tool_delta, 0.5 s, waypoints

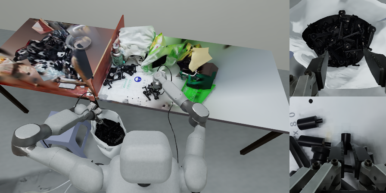R 108 1156 849, -2 94 33, 95 12 -30, 13. L -327 1231 595, 18 96 24, 80 0 -60, 49. Camera 1173, 1 83 56, 100 -2 0

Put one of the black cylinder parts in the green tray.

R522491433500500500487 L500500500500500500502
